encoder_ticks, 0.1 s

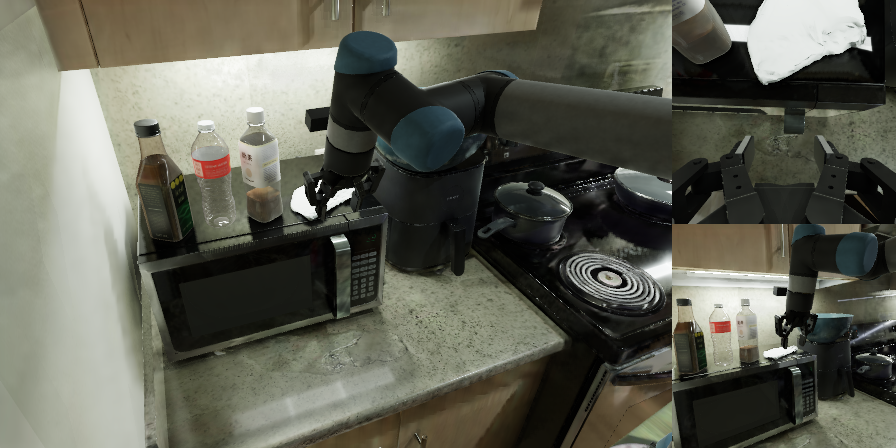R joints -173 -87 93 -113 -94 14, 559 190 350, 30 -3 -95, -12 -99 0, 54. Camera -12 520 748, 73 -41 -55, -49 -87 0
84,1053,3107,764,978,2203,54

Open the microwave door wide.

57,1114,3139,758,996,2204,54
